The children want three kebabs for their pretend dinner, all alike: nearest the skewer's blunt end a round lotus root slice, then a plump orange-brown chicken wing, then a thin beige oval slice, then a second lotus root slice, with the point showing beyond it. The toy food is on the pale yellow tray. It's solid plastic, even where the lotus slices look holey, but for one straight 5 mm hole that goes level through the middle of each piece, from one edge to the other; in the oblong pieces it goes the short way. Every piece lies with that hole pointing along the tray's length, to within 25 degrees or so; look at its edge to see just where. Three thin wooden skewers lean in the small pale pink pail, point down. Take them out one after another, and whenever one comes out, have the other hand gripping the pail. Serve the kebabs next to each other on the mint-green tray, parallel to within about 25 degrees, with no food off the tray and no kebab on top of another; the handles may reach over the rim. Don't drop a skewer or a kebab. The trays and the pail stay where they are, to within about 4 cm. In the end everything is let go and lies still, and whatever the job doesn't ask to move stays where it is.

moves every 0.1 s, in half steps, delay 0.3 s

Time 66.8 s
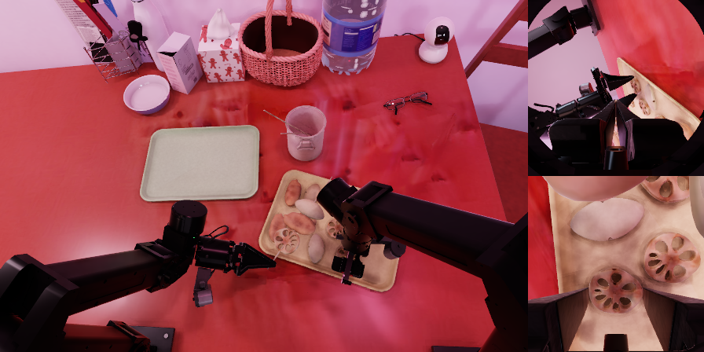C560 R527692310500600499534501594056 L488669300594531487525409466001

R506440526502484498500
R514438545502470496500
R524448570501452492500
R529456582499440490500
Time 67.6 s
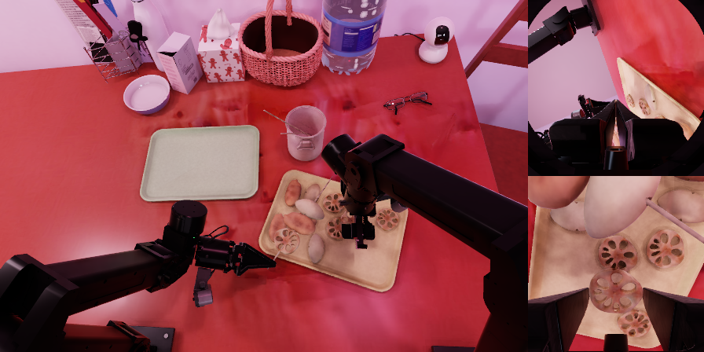C560 R530677326501600502505498600056 L488669300594531487525409466001

R512464571499432490500
R503466562501432490500
R484468544501432490500
R469470531501432490500
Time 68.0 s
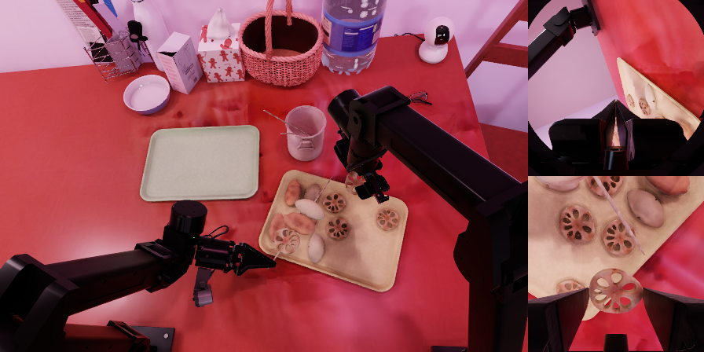C560 R533669344504600505464497593056 L488669300594531487525409466001

R464482507499448490500
R463492487499464492500
R481498488500484496500
R494500499502494498500
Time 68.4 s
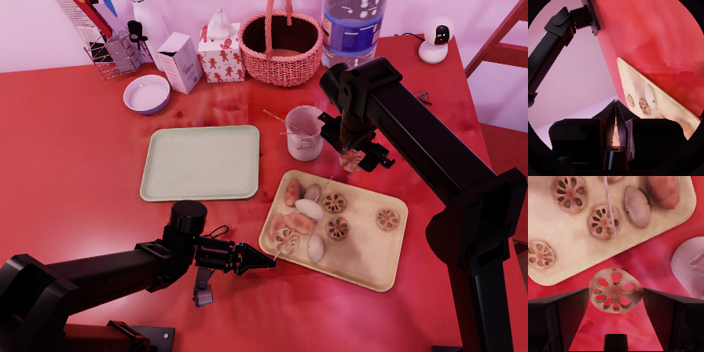C560 R529663353505600508430498572056 L488669300594531487525409466001

R504498504
R503496506
R502496504
R503494506
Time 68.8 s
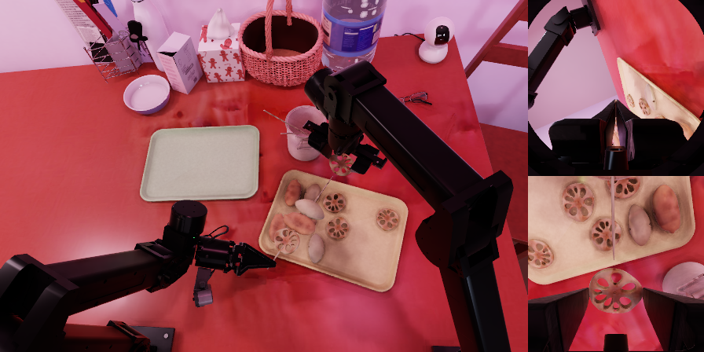C560 R525663351506600507422501563056 L488669300594531487525409466001

R500496504
R500496504
hold
hold
hold
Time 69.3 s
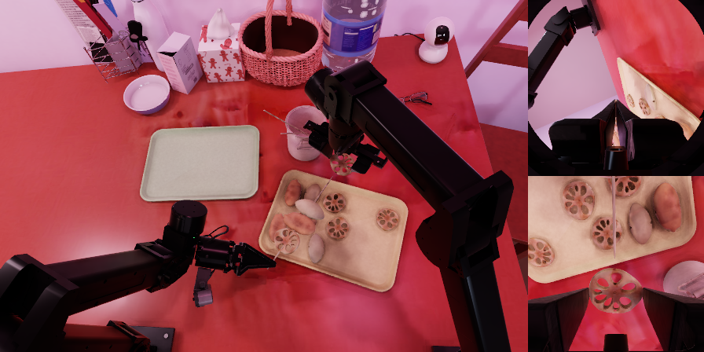C560 R525663351507599507422501563056 L488669300594531487525409466001

hold
R498498496500504500500
R495496492502508498500
R493498491502506498500
R493502491
R495504492
R498504496
hold
